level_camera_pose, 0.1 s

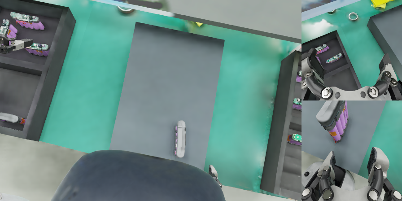R 160 894 -40, -18 50 85, 98 1 20, 73. L -383 669 358, 48 58 66, 81 0 -58, 121. Camera 1068, 0 98 22, 100 0 0
R540724240482550585598501520073 L404667339548558566581500442121

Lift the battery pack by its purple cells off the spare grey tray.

R534725241485551585598500518073
